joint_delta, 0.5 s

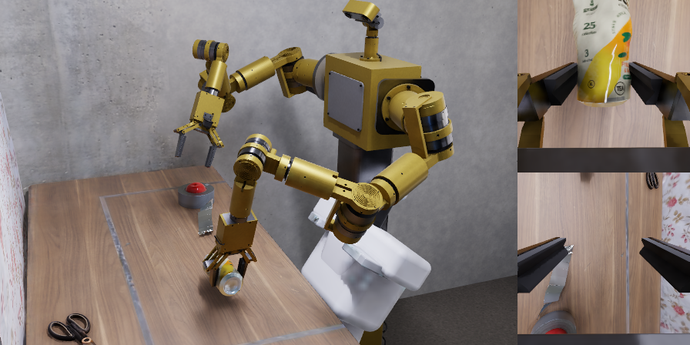R joints -21 83 64 -84 37 110 -42, 532 -38 245, 40 38 -84, 90 0 43, 90. L joints 17 52 -40 -62 -80 95 53, 552 379 70, 4 -37 -93, -100 -7 -1, 61. Camera 933 1681 856, -32 -88 -34, -94 34 0

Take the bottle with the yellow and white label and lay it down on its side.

R500500500499500500500501 L544490497501509462520489
